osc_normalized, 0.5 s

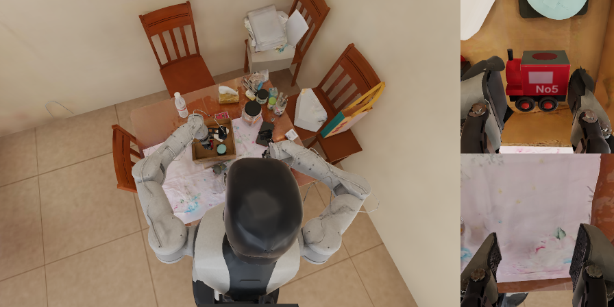R 425 -164 131, 26 7 -96, 29 -96 1, 65. L 500 167 83, 2 -20 -98, -100 -10 0, 52. Camera 35 58 1255, 33 -1 -94, 1 -100 1

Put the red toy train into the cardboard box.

[0.000, 0.000, 0.000, 0.000, 0.000, 0.000, -0.10, 0.013, -0.002, -0.172, -0.004, 0.002, 0.001, 0.82]
